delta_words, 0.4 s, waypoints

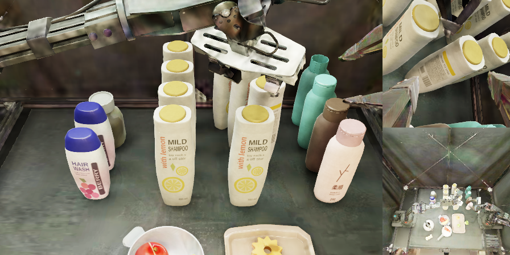R 213 283 418, -79 50 36, 0 -59 81, 52. L 96 329 478, 32 81 49, -83 -1 56, 51. Camera 577, 0 66 75, 100 1 0

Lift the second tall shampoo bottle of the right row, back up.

R right 3 up 6 away 2 tipaway 7 tipright 2 open 1 L right 29 down 46 away 43 tipaway 3 ccw 3 tipright 2 open 1
